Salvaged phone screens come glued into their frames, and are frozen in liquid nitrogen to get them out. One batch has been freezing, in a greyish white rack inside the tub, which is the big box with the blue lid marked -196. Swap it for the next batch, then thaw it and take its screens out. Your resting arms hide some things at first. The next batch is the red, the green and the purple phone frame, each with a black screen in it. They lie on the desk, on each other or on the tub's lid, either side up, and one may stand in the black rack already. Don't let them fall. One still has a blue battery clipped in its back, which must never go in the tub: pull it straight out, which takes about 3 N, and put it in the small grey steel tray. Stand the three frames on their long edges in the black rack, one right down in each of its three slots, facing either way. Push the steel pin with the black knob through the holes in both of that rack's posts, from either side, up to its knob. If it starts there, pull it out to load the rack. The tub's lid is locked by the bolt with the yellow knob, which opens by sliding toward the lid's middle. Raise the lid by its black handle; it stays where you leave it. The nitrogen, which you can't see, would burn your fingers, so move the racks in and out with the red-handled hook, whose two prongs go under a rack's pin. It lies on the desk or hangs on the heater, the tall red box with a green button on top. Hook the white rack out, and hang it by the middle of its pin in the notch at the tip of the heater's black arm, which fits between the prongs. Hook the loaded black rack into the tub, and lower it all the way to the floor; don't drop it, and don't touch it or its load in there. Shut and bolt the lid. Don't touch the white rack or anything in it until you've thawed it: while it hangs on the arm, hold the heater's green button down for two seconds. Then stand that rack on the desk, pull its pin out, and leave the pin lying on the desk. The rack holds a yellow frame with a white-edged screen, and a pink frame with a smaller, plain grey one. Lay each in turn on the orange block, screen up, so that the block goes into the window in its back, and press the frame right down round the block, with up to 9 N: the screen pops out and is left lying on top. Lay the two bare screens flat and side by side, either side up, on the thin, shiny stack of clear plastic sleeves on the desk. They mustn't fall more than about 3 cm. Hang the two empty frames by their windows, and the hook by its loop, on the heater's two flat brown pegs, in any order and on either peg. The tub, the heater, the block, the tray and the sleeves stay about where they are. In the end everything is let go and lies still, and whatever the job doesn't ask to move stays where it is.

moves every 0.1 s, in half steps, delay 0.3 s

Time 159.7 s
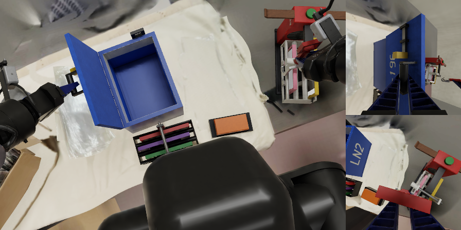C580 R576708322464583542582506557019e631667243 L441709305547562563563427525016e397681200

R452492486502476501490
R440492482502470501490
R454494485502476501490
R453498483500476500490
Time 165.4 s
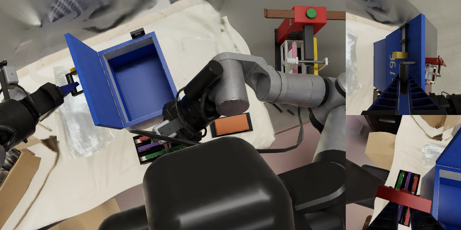C580 R493734273448578464444501583019e591688289 L441709305546562563563427525016e397681200

R501444492
R501438492
R497430497
R497424501
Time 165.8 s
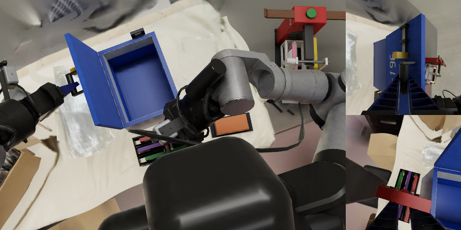C580 R494727272449578464444501583019e590685291 L441709305546562563563427525016e397681200

R496420505
R496420505
R496420505
R496422505
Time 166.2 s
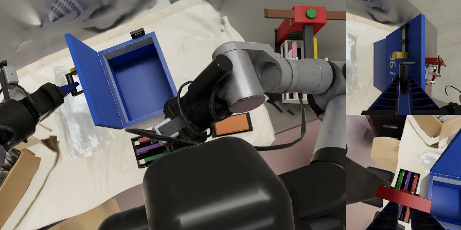C580 R494714271449578464444502583019e588679295 L441709305546562563563427525016e397681200

R496420505
R496420505
R496452505
R496484505
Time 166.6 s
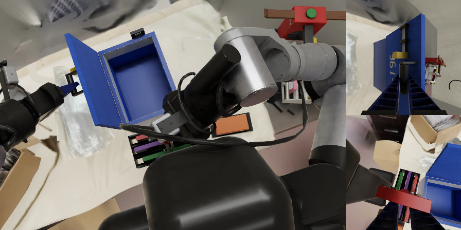C580 R494698271449578464443501582019e584671300 L441709305546562563563427525016e397681200

R499498504
R499498504
R499498504
hold
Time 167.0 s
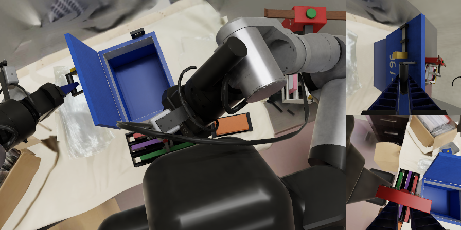C580 R494690271449578464443500582019e582666302 L441709305546562563563427525016e397681200

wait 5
R500498504500502500490
R501498509500506500490
R499498519500512500490
R499498525500518500490
R501496532500524500490e527486495
R501496537500526500490e530484494
